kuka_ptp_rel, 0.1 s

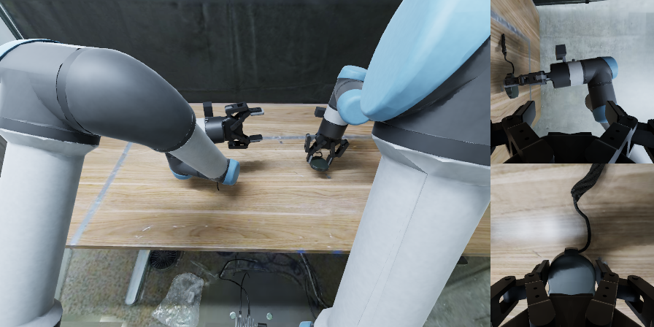R joints -193 -64 100 -116 -84 -10, 581 -222 58, -15 14 -98, -7 -99 -14, 54. L joints -197 -43 103 -241 -153 -90, 564 -16 219, 17 -99 1, 0 1 100, 85. Camera 29 22 621, 69 1 -72, 1 -100 -1

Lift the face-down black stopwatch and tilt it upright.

R: PTP_REL {A1 -0.27, A2 0.00, A3 -2.12, A4 4.23, A5 1.34, A6 -2.04}
R: GRIP(14.3)
L: GRIP(85.0)
